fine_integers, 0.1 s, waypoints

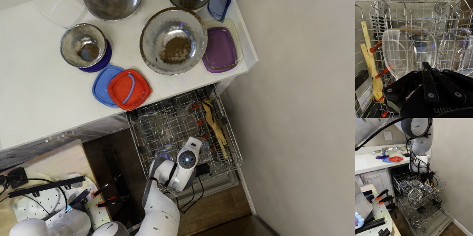R 606 67 -226, 7 -1 -100, -99 8 -7, 0. Camera 570 145 979, 5 10 -99, 91 -41 0
60618,6704,-22597,-21001,22688,-855,0

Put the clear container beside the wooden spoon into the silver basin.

63255,5740,-22197,-20880,22560,-1103,22
